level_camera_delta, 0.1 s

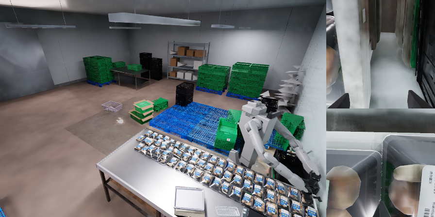R 1571 1662 1008, 39 89 -21, -52 3 -85, 0. L 1701 1656 1185, -2 100 -3, 54 3 84, 53. Base. Camera 1727, 0 45 89, 100 0 0

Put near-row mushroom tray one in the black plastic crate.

R499504496500501499500 L498505499500500500501
